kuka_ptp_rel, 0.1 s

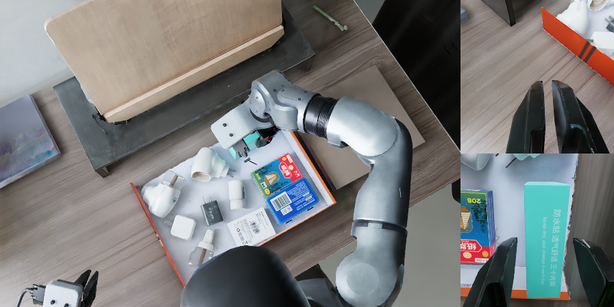R joints -93 -56 94 15 31 22 59, 312 -151 62, -2 16 -99, 100 5 -1, 46. L joints 35 64 34 -32 -49 23 -39, 204 210 114, 60 -56 -58, -68 -74 2, 7. Camera 90 13 975, 22 -11 -97, -46 -89 0

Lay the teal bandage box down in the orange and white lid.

R: PTP_REL {A1 0.01, A2 0.23, A3 0.08, A4 0.57, A5 -0.05, A6 -0.37, A7 0.43}
R: GRIP(38.9)
L: GRIP(6.5)
